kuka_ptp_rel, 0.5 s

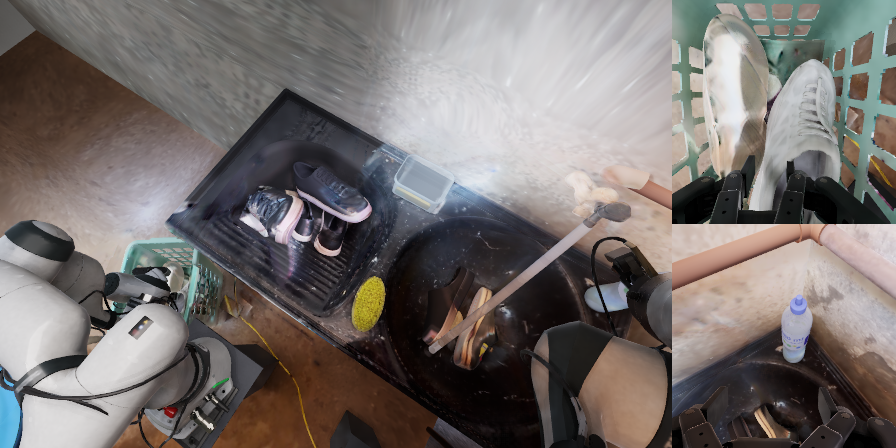R joints -8 -20 0 -138 -28 147 46, 550 -368 1069, 47 -33 -82, -58 -82 0, 89. L joints 91 85 -5 -110 -17 196 72, 11 630 324, 0 0 -100, 56 -83 1, 36. Camera 229 6 1572, 30 18 -94, 54 -84 1

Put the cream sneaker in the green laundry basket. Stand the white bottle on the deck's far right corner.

R: GRIP(89.0)
L: PTP_REL {A1 0.26, A2 -15.52, A3 -0.39, A4 -15.38, A5 -0.24, A6 -0.10, A7 -0.85}
L: GRIP(35.7)
